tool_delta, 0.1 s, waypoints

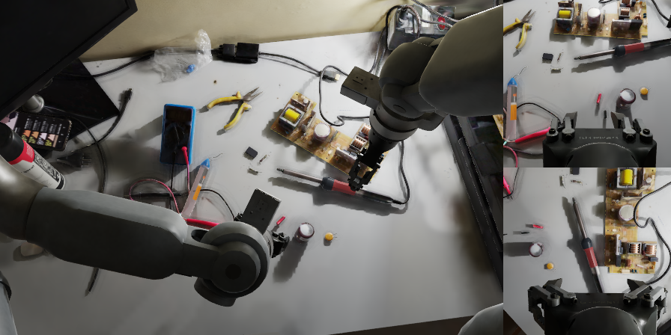R 211 870 313, -2 100 -6, 55 6 83, 101. L 28 917 213, 18 92 36, 88 1 -47, 55. Camera 999, 0 94 34, 100 0 0

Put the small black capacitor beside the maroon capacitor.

R500500500501500501501 L500479479499500500530
